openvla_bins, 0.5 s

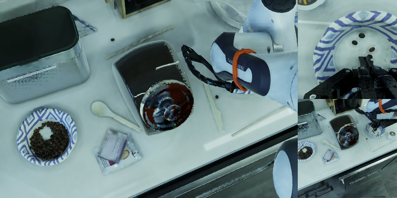R 252 -86 1188, -1 33 94, -89 43 -15, 6. Camera 1118, 0 -33 -94

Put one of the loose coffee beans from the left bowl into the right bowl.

127 127 126 128 128 128 61
